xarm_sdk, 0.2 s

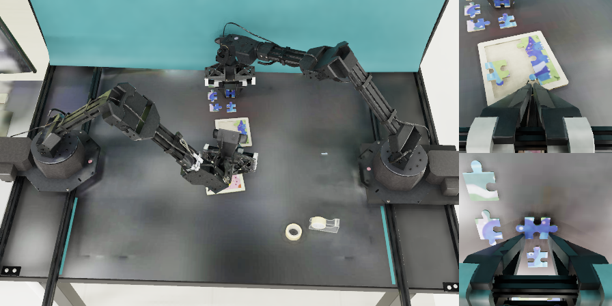R 281 4 16, -1 -1 -100, 6 -100 1, 26. L 86 -17 16, 89 -19 -42, -19 -98 3, 0. Camera -773 -23 1254, 56 1 -83, 3 -100 0
right.set_servo_cartesian([281.1, 3.6, 16.5, 179.5, 0.6, 3.7])
right.set_gripper_position(360)
left.set_servo_cartesian([85.8, -17.5, 15.6, 176.2, -65.0, -7.6])
left.set_gripper_position(0)

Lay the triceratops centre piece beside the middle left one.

right.set_servo_cartesian([279.9, 3.9, 13.3, 179.2, 0.7, 4.3])
right.set_gripper_position(0)
left.set_servo_cartesian([83.7, -10.0, 3.9, 180.0, -63.7, -10.6])
